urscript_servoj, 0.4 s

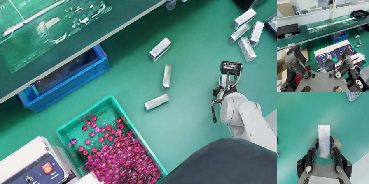R joints -107 -85 107 -114 -79 31 52, 295 -439 41, 43 -41 -80, -69 -72 0, 35. L joints 90 -55 -154 -122 1 -29 -80, 354 453 505, 90 -34 -26, -36 -93 -1, 121. Camera 199 25 1060, 25 -18 -95, -59 -81 0
servoj([-1.8675, -1.4910, 1.8658, -1.9850, -1.3725, 0.5486, 0.9076]) # right
rq_move(180) # right
servoj([1.5744, -0.9635, -2.6885, -2.1212, 0.0236, -0.5055, -1.4013]) # left
rq_move(0) # left

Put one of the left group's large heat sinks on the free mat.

servoj([-1.8598, -1.5053, 1.8607, -1.9392, -1.3625, 0.5415, 0.8615]) # right
rq_move(153) # right
